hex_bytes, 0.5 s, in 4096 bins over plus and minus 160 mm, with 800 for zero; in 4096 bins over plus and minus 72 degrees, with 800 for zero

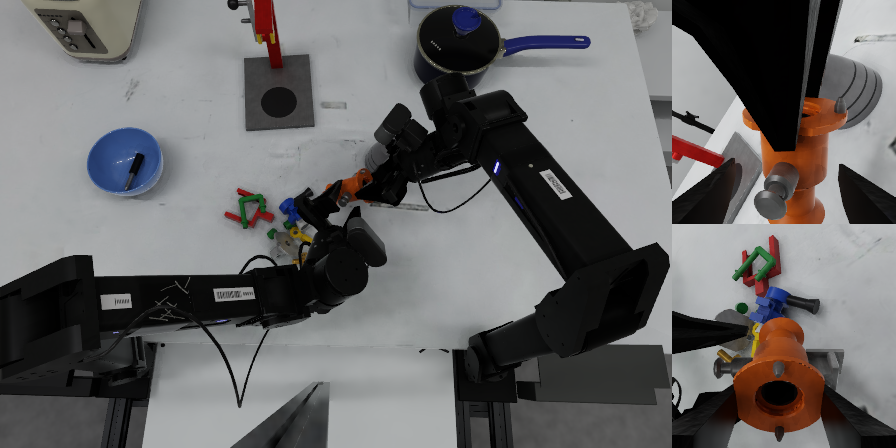R 59 655 280, -71 70 -10, 40 52 75, 50. L 24 660 259, 28 30 91, 54 73 -41, 57. Camera 769, 1 95 31, 100 -1 0

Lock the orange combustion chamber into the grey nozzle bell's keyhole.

7F6809802800800800E9980080B8077FC8017FF5D3
